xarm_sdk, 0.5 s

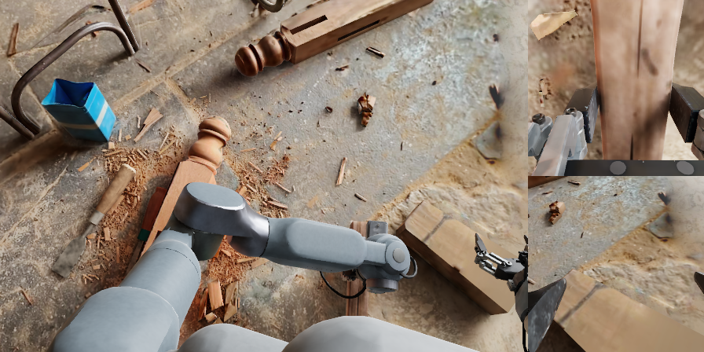R 433 -337 247, 80 21 -57, 26 -97 1, 101. L 288 -102 42, 0 -3 -100, 19 -98 3, 50. Camera 89 81 1199, 32 10 -94, 30 -95 0
right.set_servo_cartesian([432.6, -336.6, 246.9, 178.7, -55.5, 16.2])
right.set_gripper_position(850)
left.set_servo_cartesian([288.1, -102.4, 42.4, 178.3, 0.5, 11.2])
left.set_gripper_position(418)

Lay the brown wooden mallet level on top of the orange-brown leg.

left.set_servo_cartesian([305.2, -32.1, 73.1, 177.9, 0.0, 4.5])
left.set_gripper_position(68)
